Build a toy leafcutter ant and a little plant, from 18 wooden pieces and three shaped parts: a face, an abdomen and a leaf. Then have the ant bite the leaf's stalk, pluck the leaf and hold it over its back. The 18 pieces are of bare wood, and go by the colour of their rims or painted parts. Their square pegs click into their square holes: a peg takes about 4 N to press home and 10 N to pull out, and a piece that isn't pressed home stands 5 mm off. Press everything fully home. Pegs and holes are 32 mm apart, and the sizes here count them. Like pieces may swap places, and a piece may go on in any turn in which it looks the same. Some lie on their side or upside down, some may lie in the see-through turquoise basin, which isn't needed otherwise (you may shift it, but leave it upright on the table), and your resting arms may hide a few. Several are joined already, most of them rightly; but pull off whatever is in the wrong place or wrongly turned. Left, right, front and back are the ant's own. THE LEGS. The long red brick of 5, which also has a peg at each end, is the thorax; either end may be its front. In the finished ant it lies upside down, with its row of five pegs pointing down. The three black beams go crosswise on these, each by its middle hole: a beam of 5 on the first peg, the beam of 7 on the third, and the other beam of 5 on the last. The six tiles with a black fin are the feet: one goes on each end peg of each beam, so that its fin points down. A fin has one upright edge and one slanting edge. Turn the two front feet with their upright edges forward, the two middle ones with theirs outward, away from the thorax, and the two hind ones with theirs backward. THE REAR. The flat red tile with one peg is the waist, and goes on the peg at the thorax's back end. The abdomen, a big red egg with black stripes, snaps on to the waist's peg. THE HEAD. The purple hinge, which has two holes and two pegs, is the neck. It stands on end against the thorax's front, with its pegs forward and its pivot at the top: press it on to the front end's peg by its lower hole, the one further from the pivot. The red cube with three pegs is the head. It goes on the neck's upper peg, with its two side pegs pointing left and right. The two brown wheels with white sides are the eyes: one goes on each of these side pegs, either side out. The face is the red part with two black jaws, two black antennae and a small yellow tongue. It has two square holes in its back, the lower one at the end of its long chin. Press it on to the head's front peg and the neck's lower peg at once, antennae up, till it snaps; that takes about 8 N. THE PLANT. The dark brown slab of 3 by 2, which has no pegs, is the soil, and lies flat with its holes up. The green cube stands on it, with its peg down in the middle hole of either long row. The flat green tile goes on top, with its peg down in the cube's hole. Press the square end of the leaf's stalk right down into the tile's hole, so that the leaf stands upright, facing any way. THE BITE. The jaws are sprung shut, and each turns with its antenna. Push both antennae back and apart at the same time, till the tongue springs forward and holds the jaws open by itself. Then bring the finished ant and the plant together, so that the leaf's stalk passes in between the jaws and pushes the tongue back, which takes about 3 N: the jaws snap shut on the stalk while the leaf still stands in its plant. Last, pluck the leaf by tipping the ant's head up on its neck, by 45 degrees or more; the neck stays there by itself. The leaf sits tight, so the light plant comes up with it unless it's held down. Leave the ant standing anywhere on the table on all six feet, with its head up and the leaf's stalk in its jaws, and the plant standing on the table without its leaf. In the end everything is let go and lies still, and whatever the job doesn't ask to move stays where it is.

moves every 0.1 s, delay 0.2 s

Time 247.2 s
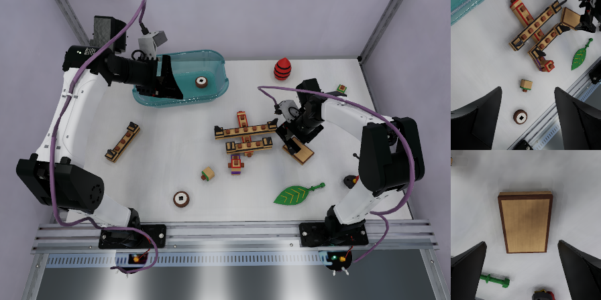C562 R564711367482597516572502569083 L468647373565565539574455451063

R498508507
R498508506
R499509505
R499508504
R499507504
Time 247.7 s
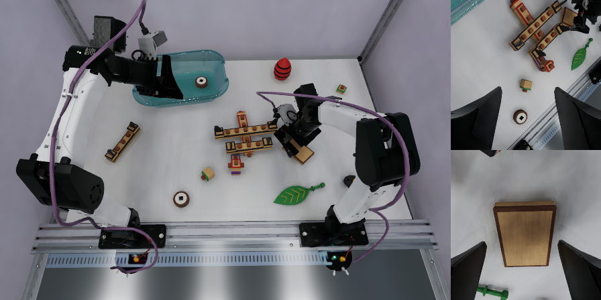C562 R564715368482597516572502569083 L468647373565565539574455451063

R499506503
R499504503
R499502502
hold
hold
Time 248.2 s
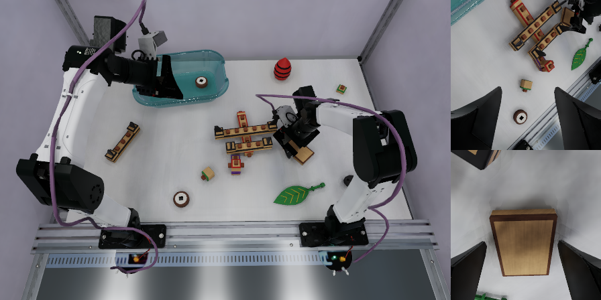C562 R564718369482597517572502569083 L468647373565565539574455451063

hold
hold
R500499500500501500466
R500499500500501500466
R500499500500501500475
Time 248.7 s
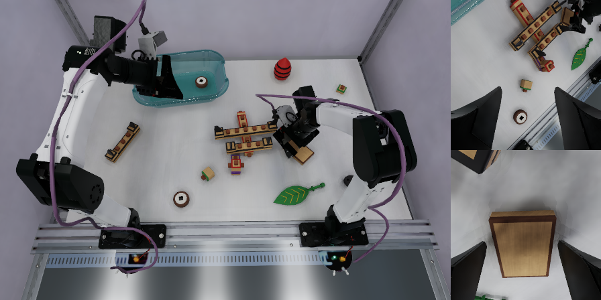C562 R564718369482597517573501569068 L468647373565565539574455451063

R500499500500500499487
R500499500500500499487
R500499500500500499487
R500484502501500500490 L506511497499501502489
R500469503502500500490 L512521493497503505489
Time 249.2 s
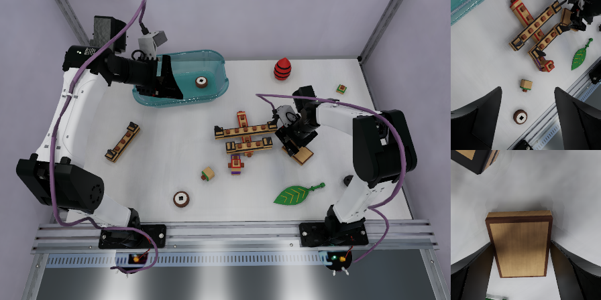C562 R564718369482597517573502568063 L468647373565565539574455451062

R499462504 L514526492497504507491
R499458504 L516532490496504510500
R499457505503500500490 L515536491497504512500
R500461500 L516541489497504513500
R500470499 L515544487497504515500
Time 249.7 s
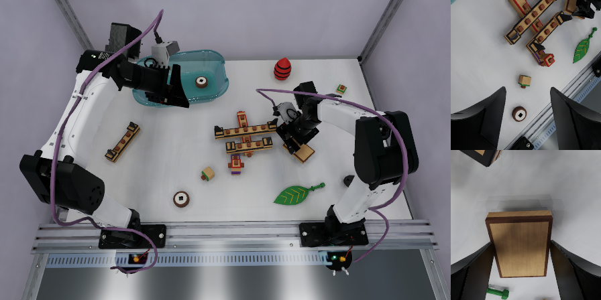C562 R563712369482597517573502568063 L474655369563571531574457448053

R500476499 L513545486498504515500
R500480501 L512544487499504516500
R499481503 L510544485499504516500
R499481505503500500490 L509543484500504517500
R499481506504500500490 L508544483500505517500
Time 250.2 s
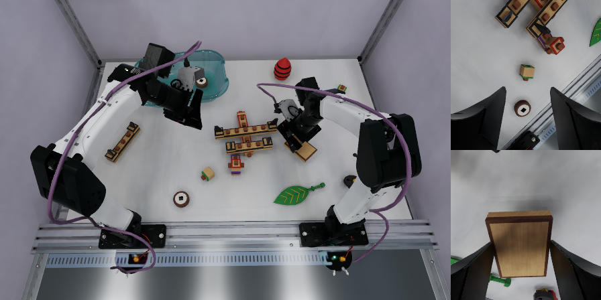C562 R564709367483597514573503568063 L482672360552583521574468441053

R499481506504500500490 L505545481501505518500
R499481506504499500490 L503545481502505518500
R499481506504499500490 L500542481502505518500
R499482506504499500490 L498541481503506518500
R499482507504499500490 L497540482504506518500
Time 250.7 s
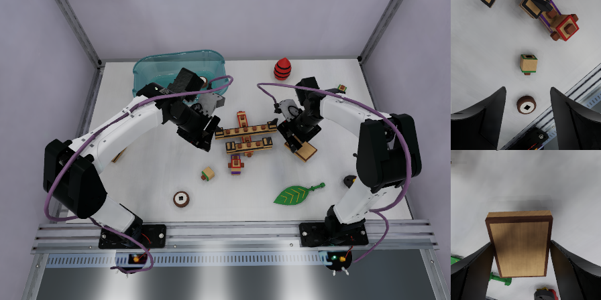C562 R564709367483598514573504568063 L486685351539591515572480433053

R498482507504499500490 L495538482505505517500
R499482507504499500490 L494527489504503513500
R499482507504499500490 L494524497504500509500
R499482507504499500490 L495523503503499506500
R499483506504499500490 L495526502503499506500
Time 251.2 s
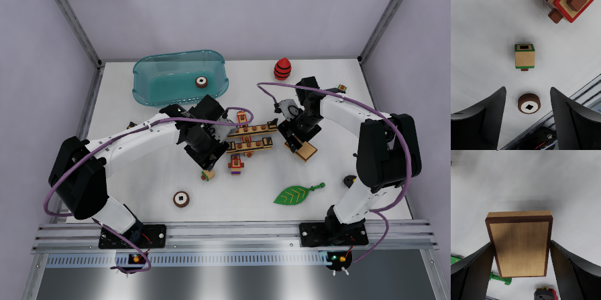C562 R564708367483598514573504568063 L487696343526596515567493426053

R499483506504499500490 L495525500502499506500
R499483506504499500490 L497521500502499505500
R499483506504499500490 L498517500502499504500
R499483506504499500490 L498516501501499504500
R499483506504499500490 L497517500501499504500
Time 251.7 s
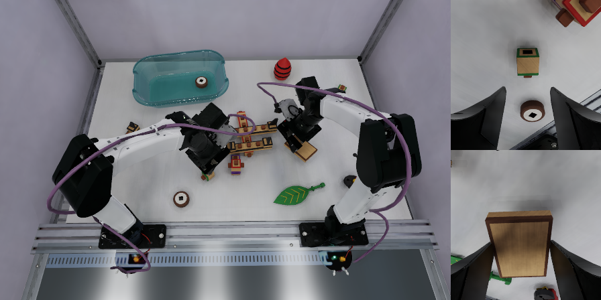C562 R564708367483598514573504568063 L487702343523596516566497425053

R499484506504499500490 L496517499501500504500
R499488504504499500490 L495516498501500505500
R500493502 L495512498501499504500
L496509500501499504500
R502502499 L495508500500499504500
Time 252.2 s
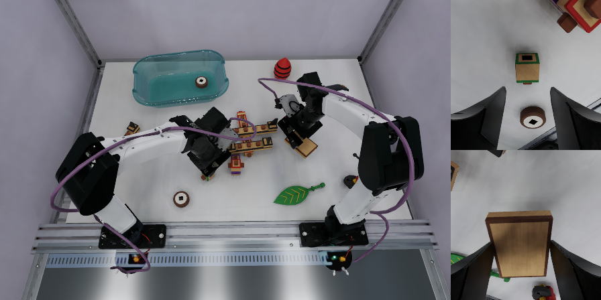C562 R563704369482597518573501568063 L487705343522596516566498425053

R502503500 L494507499500499504500
R501503500 L494507499500499504500
R501503500 L494506499500499503500
R501503500 L494506499500499503500
R501503500 L494506499500499503500
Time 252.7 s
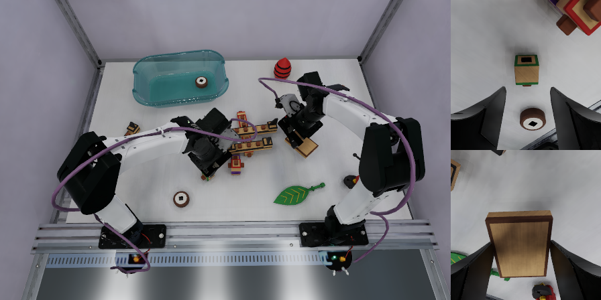C562 R564703369482597518573502568063 L487706343522596516566498425053

R501503500 L494506499501499503500
R501503500 L494506499501499504500
R501503500 L494505499500499503500
R501503500 L496503500
R501503500 L496503500
R501503500 L496503500
R501503500 L496503500
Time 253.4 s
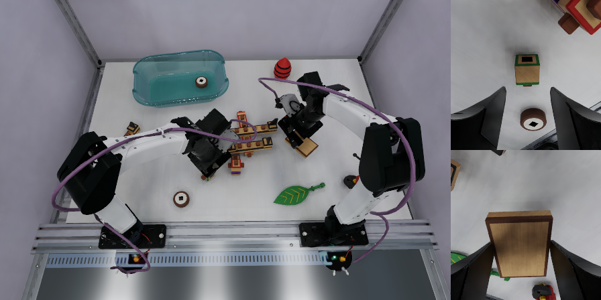C562 R564703369482597518573501568063 L487707343521596516566498425053

R501503500 L496503500
R502503500 L496503500500499503500
R501502500 L496503500
R501502500 L497503499
R500502500 L497502499
R501502500 L498501499
R501502500 L498501499
R501502500 L498502499
R500502500 L498501498
R500502500 L498501499
R500502500 L500510500
R500502500 L501517501
R500502500 L502522501
R500502500 L502520501
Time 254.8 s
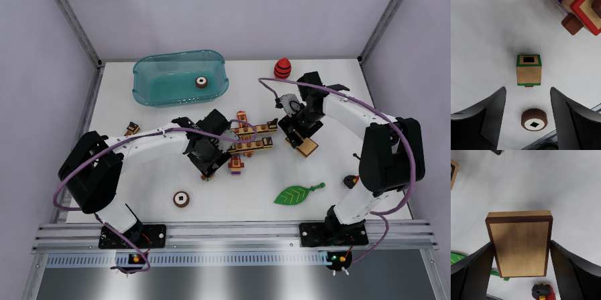C562 R564703369482597518573501568063 L487708343520597516566499425053

R501502500 L503515502
R501502500 L505512503
R501502500 L504511502
R500502500 L503512501
R500502500 L502512500
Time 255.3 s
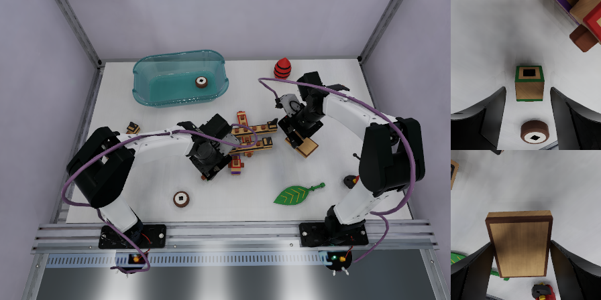C562 R564703369482597518573501568063 L487714344519597516566499425053

R500502500 L502511500
R500502500 L502510500
R500502500 L502507500
R500502500 L501505500
R500502500 L500503499
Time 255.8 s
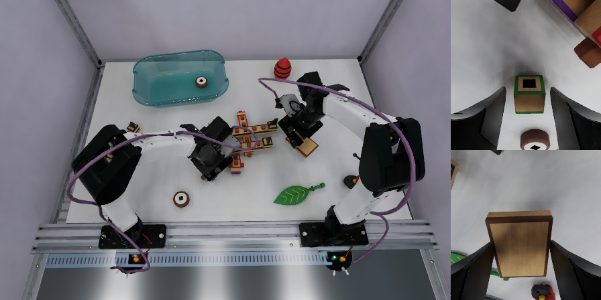C562 R564703369482597518573501568063 L488718345519597516566499425053

R500502500 L499503498
R500502500 L499503498
L499503498
R500502499 L499502498
R500502499 L499502498
R500502499 L499502498
R500502499 L499502498
R500502499 L499502498
R500502499 L499502498
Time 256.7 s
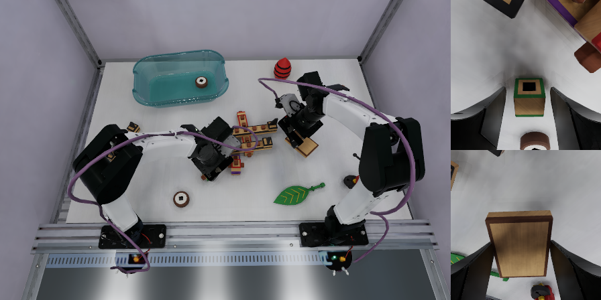C562 R564704369482597518573501568063 L488718345519597516566499425053

R500501499 L499502499
L499502499
hold
hold
L499501500500500500465
L499501500500500500465
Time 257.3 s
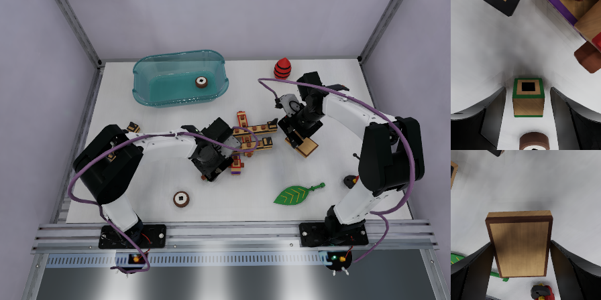C562 R564704369482597518573501568063 L488718344519597516566499425053

L499501500500500500475
L499500499500500500488
L499500499500500500488
L499500499500500500487
L501486500501500499490
L502471502502500498490
L503456503503500497490
L504457504503500496490
